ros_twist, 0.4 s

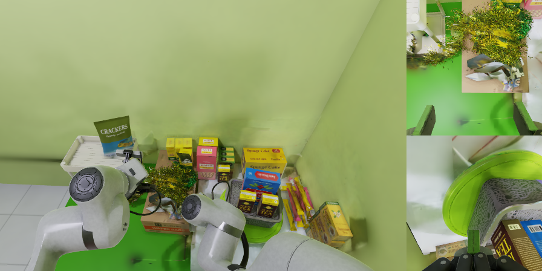R 323 -40 216, 27 -40 -88, 96 10 25, 1. L 351 302 401, 50 1 -87, -1 -100 -2, 90. Camera -44 60 1073, 70 1 -71, 3 -100 1

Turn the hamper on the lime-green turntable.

right_twist: {linear: {x: 0.040, y: -0.044, z: -0.092}, angular: {x: 0.00, y: 0.00, z: 0.00}}
right_gripper: {position: 0.000}
left_twist: {linear: {x: 0.000, y: 0.000, z: 0.000}, angular: {x: 0.00, y: 0.00, z: 0.00}}
left_gripper: {position: 0.090}
